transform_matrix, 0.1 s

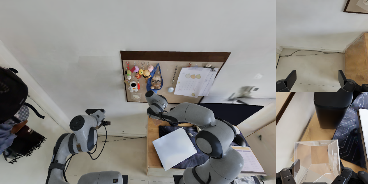R 552 -108 218, 11 -32 -94, -94 -34 0, 82. L 346 363 388, 47 -1 -88, 2 -100 2, 89. Camera -63 75 1153, 70 1 -71, 0 -100 -2
right matrix: 0.323 -0.939 0.115 0.552 -0.884 -0.343 -0.317 -0.108 0.337 0.001 -0.942 0.218; gripper: 0.082
left matrix: 0.884 0.023 0.467 0.346 0.028 -1.000 -0.005 0.363 0.466 0.018 -0.884 0.388; gripper: 0.089

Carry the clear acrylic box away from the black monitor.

right matrix: 0.319 -0.942 0.101 0.563 -0.898 -0.335 -0.285 -0.096 0.303 0.000 -0.953 0.202; gripper: 0.041
